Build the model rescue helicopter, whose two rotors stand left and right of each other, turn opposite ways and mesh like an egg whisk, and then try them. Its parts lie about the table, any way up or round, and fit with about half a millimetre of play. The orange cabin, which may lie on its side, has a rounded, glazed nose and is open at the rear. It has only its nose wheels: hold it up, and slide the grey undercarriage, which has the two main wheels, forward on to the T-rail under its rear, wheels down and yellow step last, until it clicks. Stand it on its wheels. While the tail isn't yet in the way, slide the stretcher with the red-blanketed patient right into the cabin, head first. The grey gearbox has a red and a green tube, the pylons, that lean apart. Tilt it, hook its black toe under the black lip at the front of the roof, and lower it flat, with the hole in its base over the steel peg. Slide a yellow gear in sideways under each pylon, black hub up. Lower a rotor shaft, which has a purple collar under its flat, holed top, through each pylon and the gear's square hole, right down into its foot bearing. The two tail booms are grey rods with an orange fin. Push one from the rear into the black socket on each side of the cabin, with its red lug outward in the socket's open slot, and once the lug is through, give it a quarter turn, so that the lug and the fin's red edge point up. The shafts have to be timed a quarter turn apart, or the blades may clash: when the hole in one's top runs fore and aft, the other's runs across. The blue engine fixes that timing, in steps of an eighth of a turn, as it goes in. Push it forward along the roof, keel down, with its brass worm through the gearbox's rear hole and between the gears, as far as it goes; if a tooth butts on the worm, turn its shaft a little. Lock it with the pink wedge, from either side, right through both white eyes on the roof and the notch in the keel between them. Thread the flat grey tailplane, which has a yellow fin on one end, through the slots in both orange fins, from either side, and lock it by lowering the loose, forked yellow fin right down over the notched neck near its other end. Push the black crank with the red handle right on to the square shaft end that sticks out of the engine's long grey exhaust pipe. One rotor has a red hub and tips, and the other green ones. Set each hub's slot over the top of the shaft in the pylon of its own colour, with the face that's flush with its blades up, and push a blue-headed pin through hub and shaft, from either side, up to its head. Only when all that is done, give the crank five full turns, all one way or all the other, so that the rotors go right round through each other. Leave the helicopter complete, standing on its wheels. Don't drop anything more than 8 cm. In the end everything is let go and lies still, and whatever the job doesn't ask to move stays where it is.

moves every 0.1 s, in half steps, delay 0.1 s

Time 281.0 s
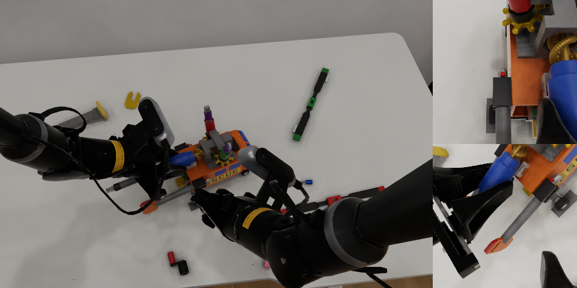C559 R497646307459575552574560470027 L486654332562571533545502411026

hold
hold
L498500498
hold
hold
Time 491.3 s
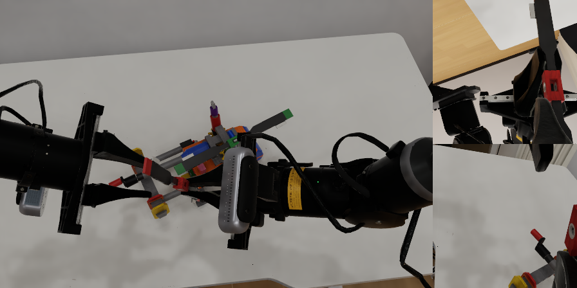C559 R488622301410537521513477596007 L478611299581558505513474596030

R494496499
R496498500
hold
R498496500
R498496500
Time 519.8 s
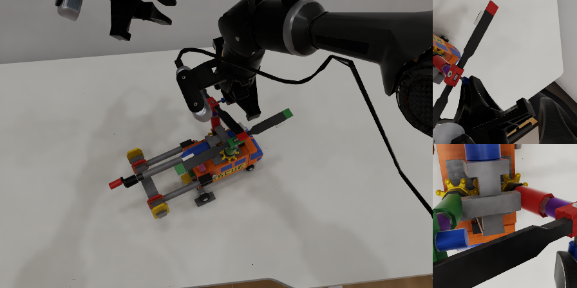C559 R509643354491596525466474590008 L479603367549582529524456586024

R498500498498494500494
R496500498498494502494
R494500497498494502494
R494500497498494502494
R492500499498496502494
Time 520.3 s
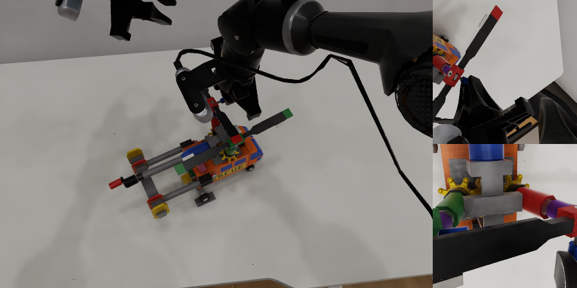C559 R508643354490597524462474589008 L479603367549582529524456586024

R490502497498494502494
R488500495498494504494
R488500495498494504494
R490500495498494504494
R490500497
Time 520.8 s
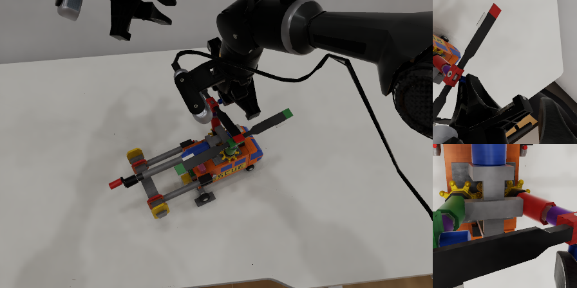C559 R507643353489597523459475588008 L479603367549582529524456586024

R492500499498496502494
R494500499
R494500497
R496500498
R496500498
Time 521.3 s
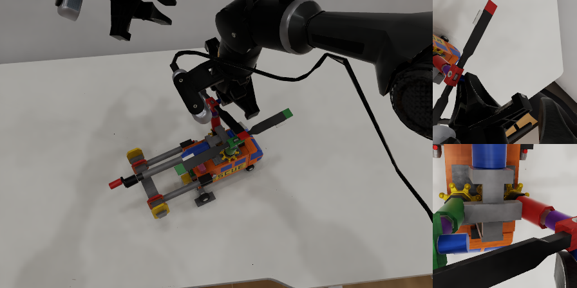C559 R506643354488597522458475587008 L479603367549582529524456586024

R496500498
hold
hold
hold
hold
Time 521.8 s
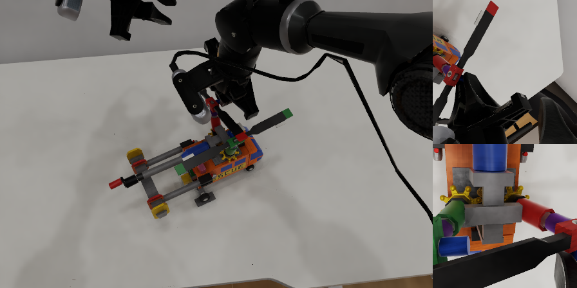C559 R506643353488597521458475587008 L479603367549582529524456586024

hold
R500500500500500500514
R500500500500500500511
R500500500500500500507
hold
hold
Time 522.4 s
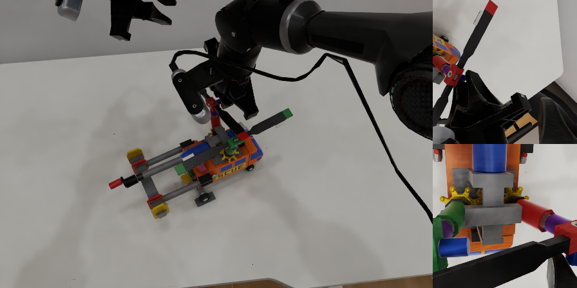C559 R506642353487597521458475587018 L479603367549582529524456586024

hold
R502486496
R505470492
R505458490
R505448488
R505462488
R501478492
R501490492
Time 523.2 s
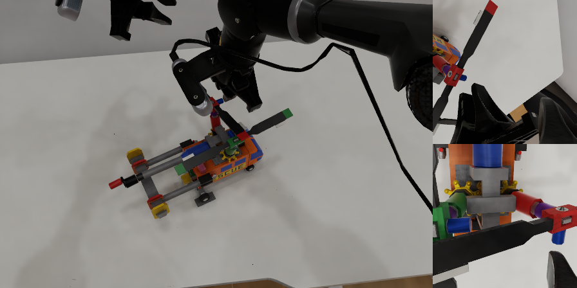C559 R507636352487597522458475587018 L479603367549582529524456586024

R501496492
R501496494
R501494494
R498494496
R498496498
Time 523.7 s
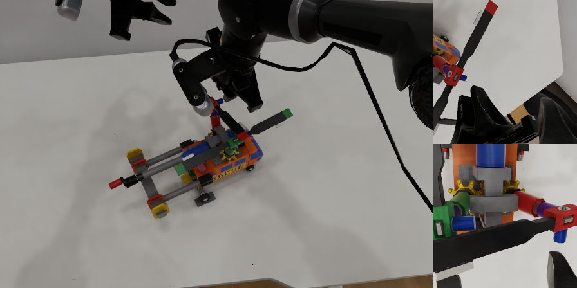C559 R507636352487597522458475587018 L479603367549582529524456586024

hold
hold
hold
R511514509500500502491
R518526518500500502491
R516526520
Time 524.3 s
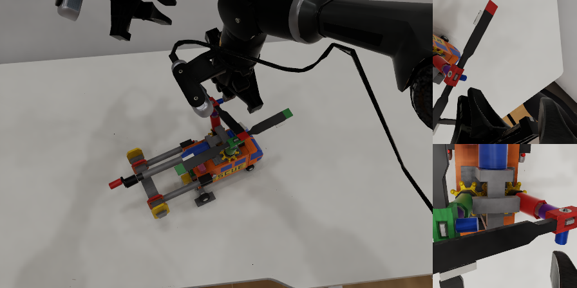C559 R507637352487597520457476587008 L479603367549582529524456586024

R513528526
R510534521
R506532517
R503532514
R501530514
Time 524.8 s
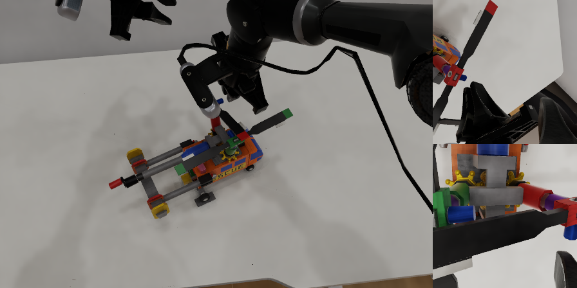C559 R509641354487597521457476587008 L479603367549582529524456586024

R501526514
R495518510502500500500
R491510505
R489506505
R487506507
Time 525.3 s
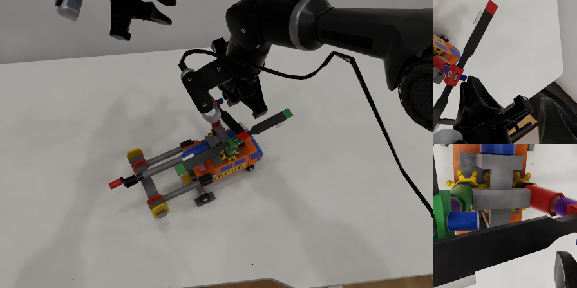C559 R509643354487597520457477587008 L479603367549582529524456586024

R485504505
R487504505
R491506507
R493506507
R493506507
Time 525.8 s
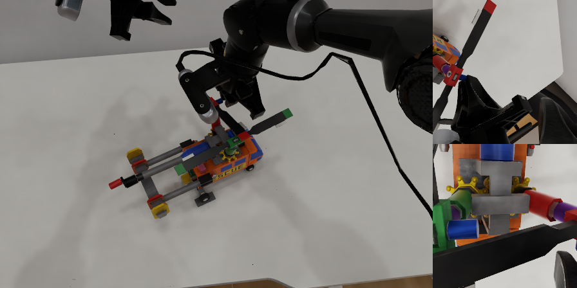C559 R508643353487597520457477587008 L479603367549582529524456586024

R491506507
R491506507
R493504505
R496504504
R496502502
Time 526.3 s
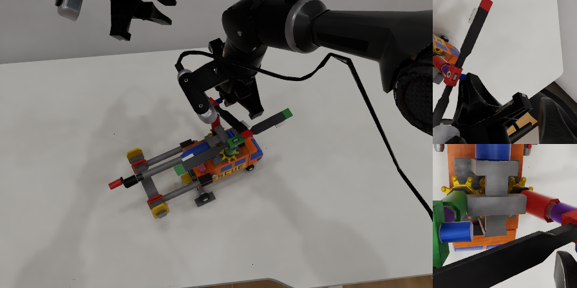C559 R507644354487597521457475587008 L479603367549582529524456586024

hold
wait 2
R508500505
R515500512
R517490508
R520478504
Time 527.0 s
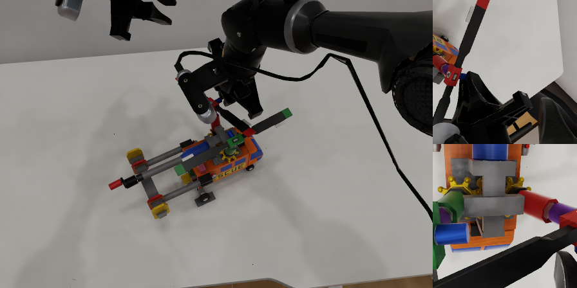C559 R507644354487597521457475587008 L479603367549582529524456586024

R519462496
R517446490
R517456490
R517474492
R519492494
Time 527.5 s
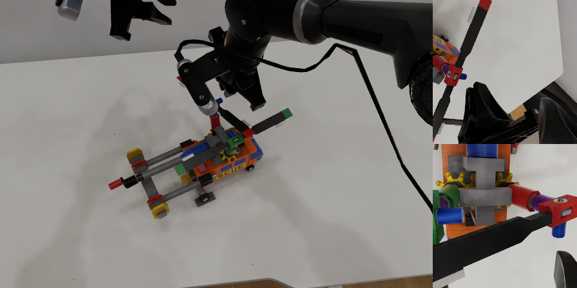C559 R508637354486596523457473586008 L479603367549582529524456586024

R517496496
R517496496
R517496496
R512496497
R508496499
R506496501
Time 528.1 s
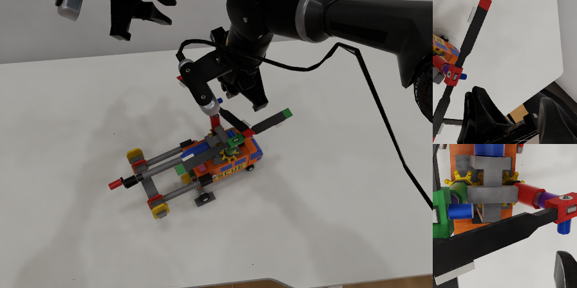C559 R509637353486597522457474586008 L479603367549582529524456586024

R504498500
hold
hold
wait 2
R487484493 L489526489492500497500
R473466485502500500500 L476552479483500494500
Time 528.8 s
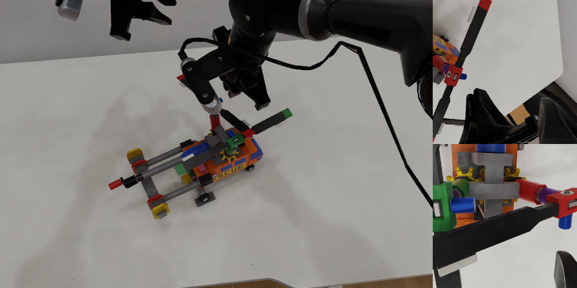C559 R509636353487597521457475587008 L479605366549583527523457587024

R477468488 L480548480485500494500
R456476477506502503500 L474552475483500494500
R441488470508504503500 L471562469481500492500
R431494463508504501500 L472570461477502490500
R426502458510504503509 L468570456475500487500
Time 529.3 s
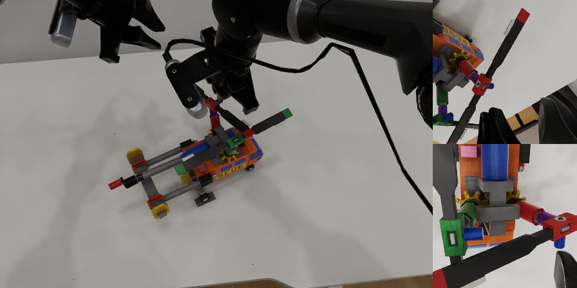C559 R500633346487596523458474587010 L473617360554583517519468593024

R426510458510504503509 L467568454475498485500
R428520458510504503505 L467570450475498485500
R428530454510504503507 L469568447476496483500
R428532454510504505506 L470564445476494481500
R430532455510504505500 L473560447476494481500
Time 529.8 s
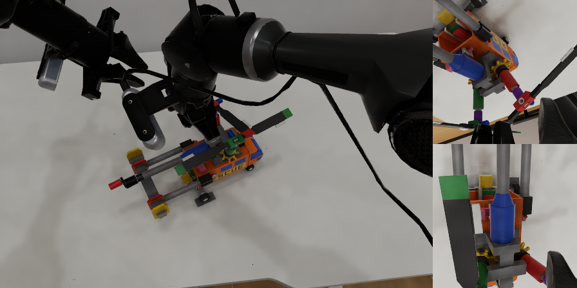C559 R487636336486595527461469587022 L465630351562578507512482598024

R435538453508502505500 L474556445478492480500
R437542451507500507500 L476552443478490480500
R437542451507500507500 L478550443478490480500
R444552456507500507500 L478544445480488478500
R450566457505500507500 L480542444480486478500
